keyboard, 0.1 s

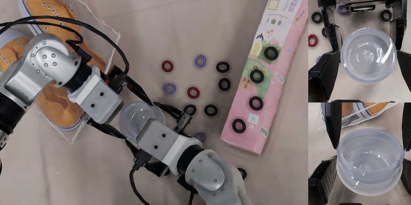R -241 689 132, -76 32 57, 60 1 80, 74. L -250 659 139, 49 76 -43, -67 1 -75, 65. Camera 713, -30 93 23, 95 31 0

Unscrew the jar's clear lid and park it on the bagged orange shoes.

R> x14 L> r1 q4 x15
